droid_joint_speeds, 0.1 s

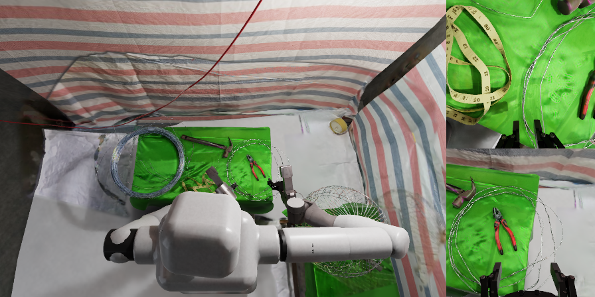R joints 10 86 -77 -123 70 -8 -37, 280 -304 205, 64 9 -77, 14 -99 0, 70. L joints -12 1 70 -76 -98 -18 63, 263 -85 64, 29 -15 -94, 59 -75 30, 20. Camera 24 -44 1420, 32 0 -95, 0 -100 0

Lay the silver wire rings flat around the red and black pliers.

[0.00, 0.00, 0.00, 0.00, 0.00, 0.00, 0.00, 0.00, 0.08, 0.41, 0.02, -0.86, 0.09, -0.08, 0.48, 0.71]
